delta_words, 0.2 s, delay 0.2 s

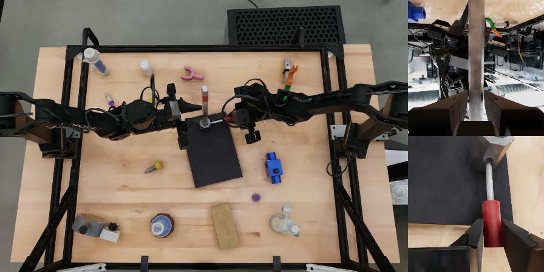R 84 912 260, -66 75 5, -24 -27 93, 14. L -8 767 237, 96 17 24, -24 0 97, 18. Camera 949, -1 98 21, 100 1 0

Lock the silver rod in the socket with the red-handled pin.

R left 23 down 1 near 5 tipaway 0 close 14 L up 1 close 18
